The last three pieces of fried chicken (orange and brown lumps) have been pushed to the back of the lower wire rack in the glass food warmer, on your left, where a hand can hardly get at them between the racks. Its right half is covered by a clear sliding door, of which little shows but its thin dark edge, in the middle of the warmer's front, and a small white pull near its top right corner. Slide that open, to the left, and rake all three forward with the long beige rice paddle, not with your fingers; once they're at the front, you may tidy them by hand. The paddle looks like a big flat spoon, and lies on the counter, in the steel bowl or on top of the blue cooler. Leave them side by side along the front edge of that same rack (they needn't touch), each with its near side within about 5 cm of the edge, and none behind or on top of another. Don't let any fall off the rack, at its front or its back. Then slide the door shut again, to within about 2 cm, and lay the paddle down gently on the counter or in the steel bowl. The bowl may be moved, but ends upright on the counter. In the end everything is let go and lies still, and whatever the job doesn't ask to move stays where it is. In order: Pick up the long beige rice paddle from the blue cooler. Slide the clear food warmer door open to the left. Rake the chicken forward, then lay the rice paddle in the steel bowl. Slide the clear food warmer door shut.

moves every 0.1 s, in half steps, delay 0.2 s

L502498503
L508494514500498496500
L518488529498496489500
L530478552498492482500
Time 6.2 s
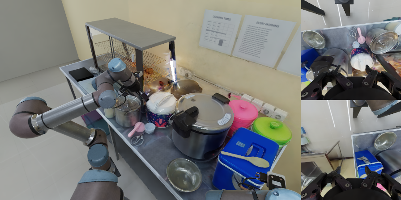C539 R601655295542587525446502584088 L494655450541586529443500582087

L538468577499488475500
L542460603502486468500
L541452632506484464500
L533444661510482459500
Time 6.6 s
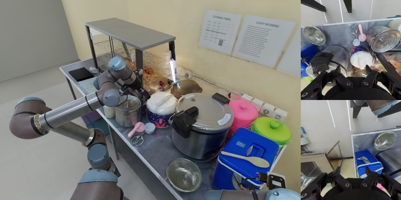C539 R601655295542587525446502584088 L498652456547583530440505580087

L518438686515482456500
L496432707521480454500
L468430724528480454500
L439430733536480455500
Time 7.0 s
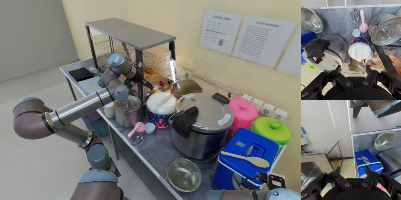C539 R601655295542587525446502584088 L502647473556575535436512576087

L408432733540480459500
L380436724545480463500
L397452669535484474500
L381456653539486479500
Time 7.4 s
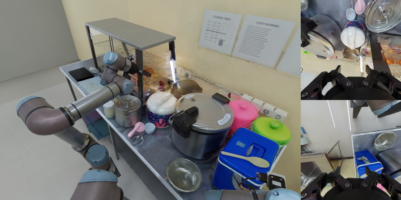C539 R601655295542587525446502584088 L496639500566558549433515572087

L369462639539486483500
L355464631541486487500
L351468620542486488500
L356474602537486491500
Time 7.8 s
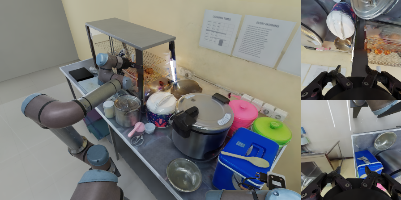C539 R601655295542587525446502584088 L482633520567542561429511570087

L375480579532488495500
L405486556524492497500
L437490534515494498500
L462494519509496499500
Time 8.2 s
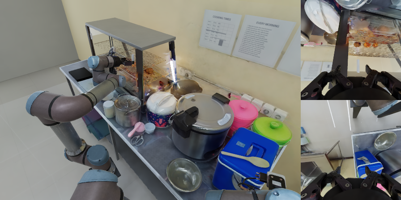C539 R601655295542587525446502584088 L466630533565529570426503567087

L480496510
L491498505
L495498503
hold
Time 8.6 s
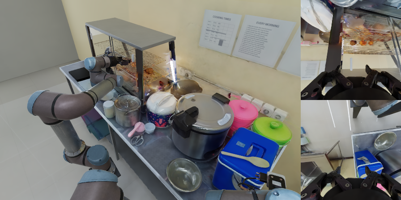C539 R601655295542587525446502584088 L460629536564525573424500566087

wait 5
R501500502498498501500
R506498506496490500500
R513496513489478502500
R521492522482462502500
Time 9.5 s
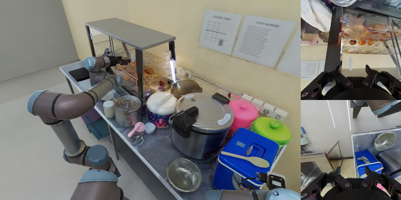C539 R601655295542587525445502584088 L459629536563525573424500565087

R532490532476446503500
R540492546471432502500
R551494560464416503500
R559498577460404504500
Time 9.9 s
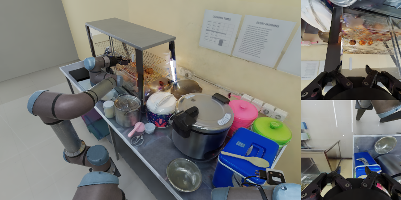C539 R603655298537589525432508573088 L459629536563525573424500565087

R565506591458392505500
R570514610455382504500
R570524626454374505500
R569534643454368505500
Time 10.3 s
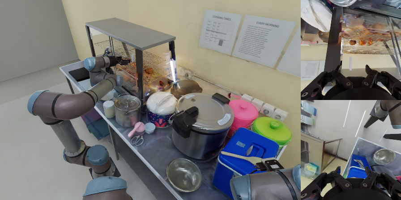C539 R610654306527593523411515544088 L459629536563525573424500565087

R564546658455366504500
R557556669456364506500
R548564677459366506500
R536572680462370507500
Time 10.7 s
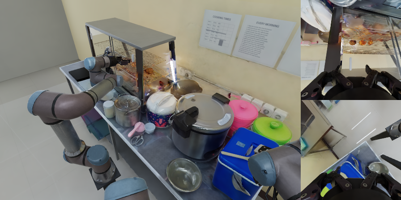C539 R619659324513598515403516481088 L459629536563525573424500565087

R525576677465376508500
R513576670466386507500
R505574657471398506500
R498568638475412506500
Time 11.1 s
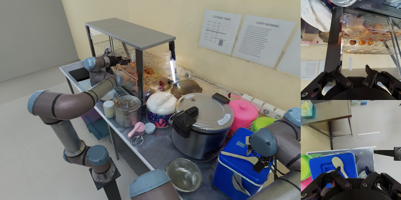C539 R623666343506600505422508437088 L459629536563525573424500565087

R494558612480430505500
R494544581484448505500
R495528553490466504500
R497516530494480501500
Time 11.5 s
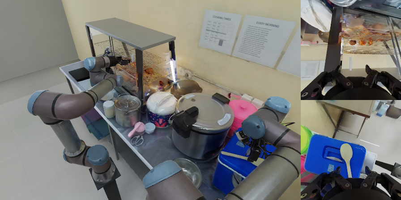C539 R623674360503600496452498413088 L459629536563525573424500565087

R498508515498490501500
R500504507
R500502504
hold
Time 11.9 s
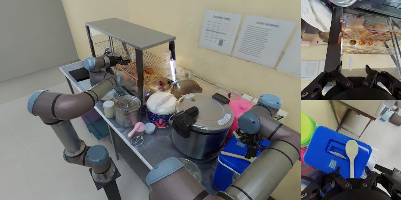C539 R623677365503600493461495408088 L459629536563525573424500565087

hold
hold
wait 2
R501510497500500500476 L510502508502504499460
R501522497500500500476 L518506515503508498460
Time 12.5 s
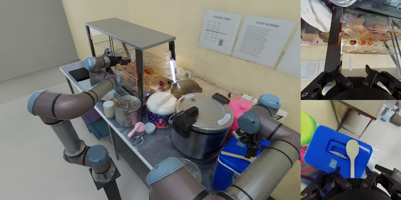C539 R623677365503600493462495408088 L459629536563525573424500565087

R501532494498500501476 L527508521504512495460
R501540494 L533510527504516495490
R500542493500500500488 L535510530504516495460
R500546493 L536510532504518495469
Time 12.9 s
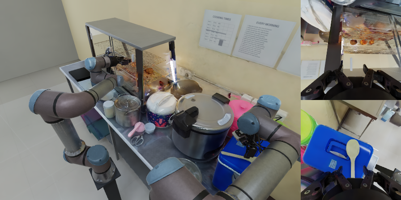C539 R623679365503600493462495408069 L461630537566523572426500567066

R500546493 L537510534505518497481
R500542493 L536510532505516497481
R500538493 L530508526503512498493
R501532494 L523506521503508498500
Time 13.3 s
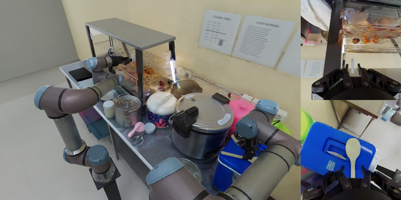C539 R623685365503600493462495408064 L466631541572520567432500573029

R500528496 L518506517
R500526496 L516504514
R500520496499500498460 L509504515500502500489
R500514496497500499460 L501502516500500500489
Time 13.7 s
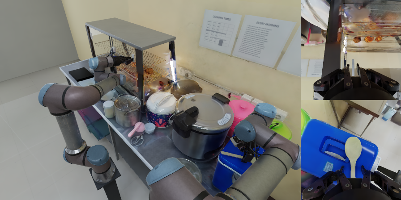C539 R623688364503600494462495408064 L469632543574519565434500575028

R500506496497500499460 L490502522500500500489
R498502497 L480502529
R498502497500500500460 L473502536
R496498498500500500463 L467502539
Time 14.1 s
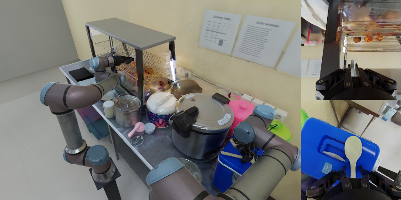C539 R623690364504600493462495408037 L469632545574519564435500576017

R496500498500500500476 L467502542
R496500498500500500476 L465502543
R496500498500500500477 L470502535
R496500498 L468502536
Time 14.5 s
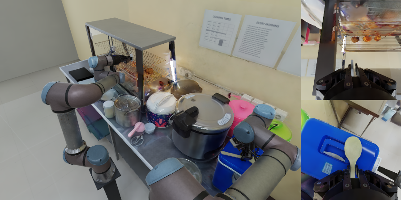C539 R623690364504600493462495408024 L466632549574519564435500576018

R496500498 L468502536500498500500
L474502530
R495488496 L472502531
R494476494 L472502534
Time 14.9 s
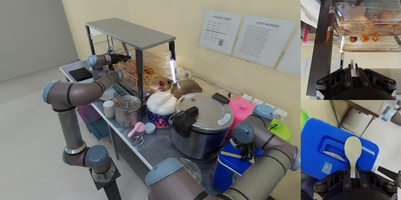C539 R623690364504600493462495408024 L462632553574519564434500575018

R493466493 L470502535498498501500
R494456494 L467502539
R495460496 L473502533
R495458496 L472502534
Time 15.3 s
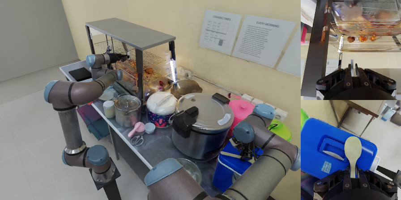C539 R622688363503600493462495408024 L459632556574519565434500575017

R492458495 L472502534
R495464496 L476502529
R492462498 L474502530500498500500
R490462499503498498490 L472502531
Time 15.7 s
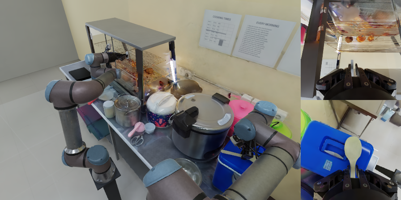C539 R621683362503600493462495408024 L456632561573519565434500575017

R491468501 L476502526
R487468501 L474502530
R485466502506498499490 L472502531
R488472503505498497490 L476502526
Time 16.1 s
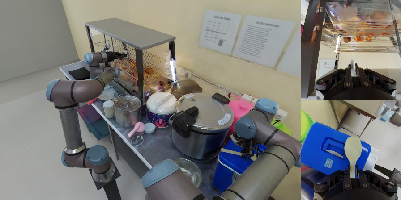C539 R620680362504600493463495407024 L453632563573519565433500575017

R483470503508496498490 L474502530
R480470505509496495490 L472502531500498500500
R483476506507496496490 L475502527
R476476507509496495490 L474502530
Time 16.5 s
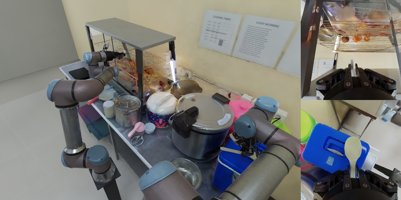C539 R618676362504600496463498407024 L451632566573519566433500574017

R473476510511496495490 L472502531
R470474512513494494490 L468502536
R466472514515494493490 L467502539
R464472515516494492490 L466502540
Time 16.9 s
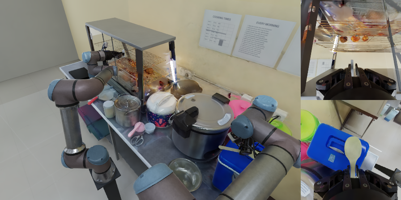C539 R615673363506600499465502406024 L448632570573519566433500574017

R463472513516494492490 L466502540500498500500
R470476512515494493490 L470502535
R468476513515494493490 L470502535
R468476513512494493490 L470502535
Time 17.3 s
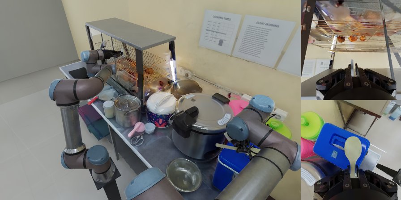C539 R611670364509599506467508406024 L444632574573519566433500574017

R466474514514494492490 L468502536
R463472513514494492490 L465502538500498500500
R463472513516494492490 L465502538
R462470514516494492490 L464502541
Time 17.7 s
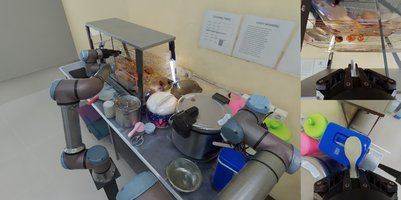C539 R606667366512599512470515406024 L440632579572519567432500573017

R468474513513494494490 L469502533
R468474513513494494490 L470502535
R468474513513494494490 L470502535
R466474514515494493490 L466504537500498500500
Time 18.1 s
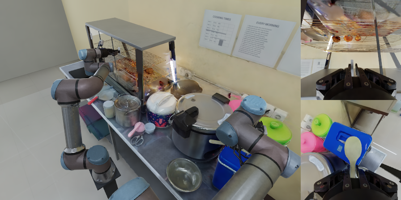C539 R601664367514597518473522406024 L437632583572519567432500573017

R463472513515494493490 L465504538
R463472513516494492490 L465504538
R463470513515494491490 L463504539
R470476512514494492490 L469504533
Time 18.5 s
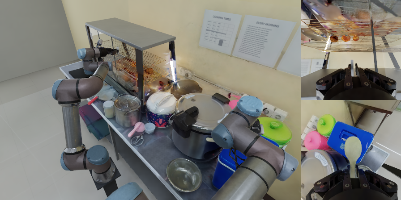C539 R597661369516596524476528407024 L433632587572519567431500573017

R468474513512494493490 L468504536498498501500
R468474513513494494490 L468504536
R465474512515494493490 L466504537
R463472513515494493490 L465502538
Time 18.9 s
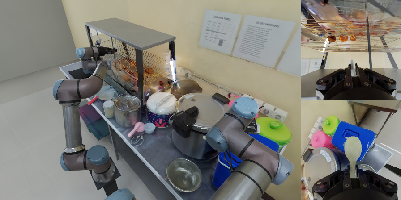C539 R594659370518594529479533408024 L430632590571519568431500573017

R462472514516494492490 L466502540
R462470514516492492490 L466502540500498500500
R468474513514494492490 L470504535
R470474512512494493490 L469504533
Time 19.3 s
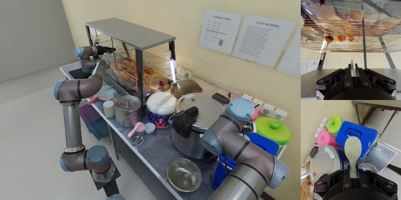C539 R589656371520591535482539410024 L426632595571519568431500572017

R470472512512494493490 L469504533
R468470513515494493490 L468504536
R465468512515494493490 L465504538500498500500
R471474511513494494490 L471504532
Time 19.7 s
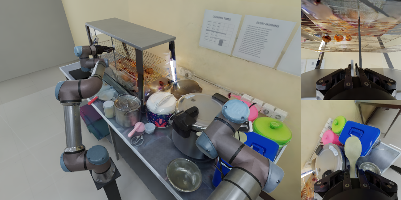C539 R585652373522588542486545412024 L422632599571519568431500572017

R471472511513494494490 L471504532
R471470511513494494490 L469504533
R471468511513494494490 L468504536
R471466511512494493490 L466504537
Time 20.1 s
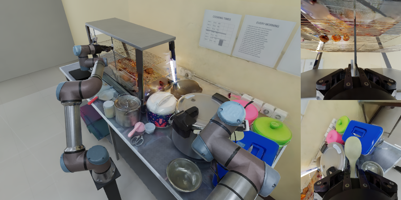C539 R581649374522585547489550414024 L419632603570519569430500572017

R476470510510496494490 L471504532500498500500
R476468510510496494490 L474496518500498500522
R474466511513496494490 L475488506500498500522
R479472508510496496490 L478488499500498500522
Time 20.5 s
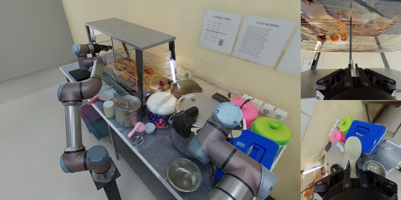C539 R578646375523583551492554416024 L416632606570519569430500571017

R485480507508498498490 L480486494500498500522
R491486505 L484486493498500501509
R497492502 L485482491
R499494503 L487478490
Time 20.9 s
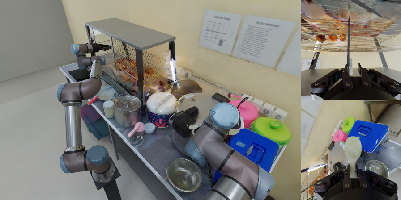C539 R575643376524580555494557418024 L414631607569519569429500571039

L488480488
L489482490
L489484490
L490484492
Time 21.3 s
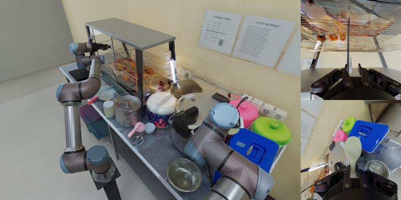C539 R575642376524580555494558419024 L412629606570520569429500571039

L490484492
L490486492
L491486494
L493488493
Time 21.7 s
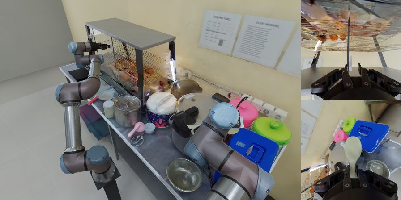C539 R575642376524580555494558419024 L411628605570520569429500571039

L494488494
L494490494
L494490494
L494490494
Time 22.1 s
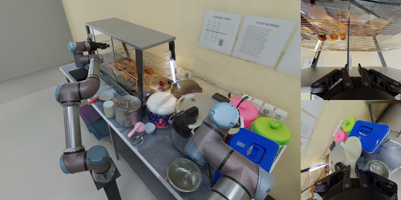C539 R575642376524580555494558419024 L410627604570520569429500571039

L494490494
L494490494
L494490494
L494490494
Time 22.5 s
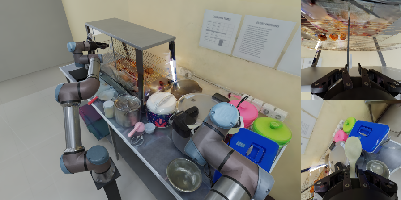C539 R575642376524580555494558419024 L410626604570520569429500571039

L492490495
L495490496
L496492498
L496494498
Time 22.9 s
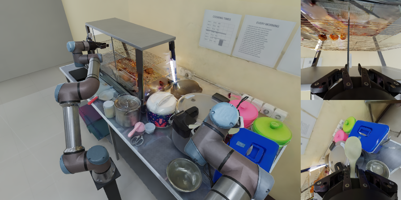C539 R575642376524580555494558419024 L409625603570520569429500571039

L497494499
L497496499
L499496498
hold
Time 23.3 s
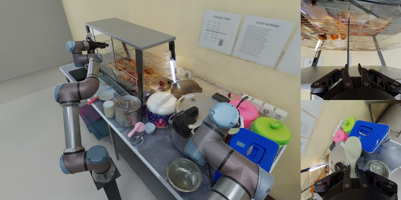C539 R575642376524580555494558419024 L409625603570520569429500571039

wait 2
R500500504
R501498521503500498490
R499498545507500500490
R498496577514500501490
R493494610520500502490
R485492643525500503490
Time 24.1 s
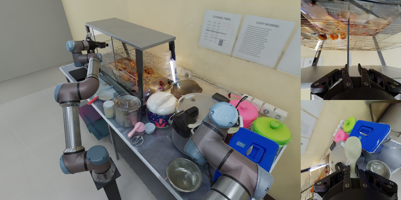C539 R575642378524579556495559419024 L409624603570520569429500571039

R471492675531500504490
R452496701537500507490
R429500724542498512490
R402506741547498516490
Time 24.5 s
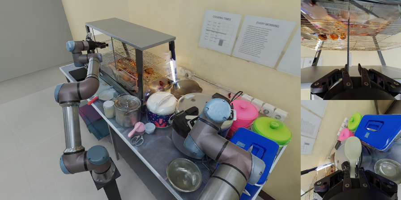C539 R573641397523572565494568427024 L409624603570520569429500571039

R414506689537498515490
R390512695539496518490
R361520698541492522490
R323528712547490527490
